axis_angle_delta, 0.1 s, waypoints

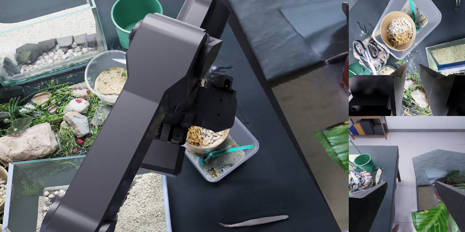R 355 -307 280, 77 0 -64, -1 -100 0, 86. L 332 16 158, 15 -1 -99, -84 52 -13, 22. Camera 90 96 718, 40 -15 -91, -35 -94 0

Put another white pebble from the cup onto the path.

right position: 0.0 0.0 0.0; rotation: 0.47 -0.68 -0.56 0.1; gripper: 8.6
left position: 0.3 -1.8 -1.5; rotation: -0.33 0.08 0.94 9.7; gripper: 2.2
